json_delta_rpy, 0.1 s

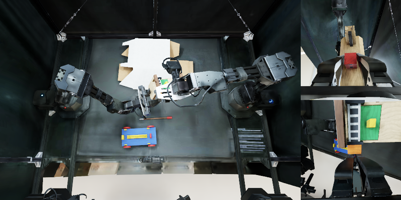R -80 -28 288, 7 35 -94, 21 -92 -33, 0. L -24 -26 179, 22 -93 28, 97 23 -1, 22. Camera -315 26 1022, 30 0 -95, 0 -100 0

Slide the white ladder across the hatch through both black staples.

{"right": {"position": {"x": 2.8, "y": 0.8, "z": 0.0}}, "left": {"grip": 0.00}}
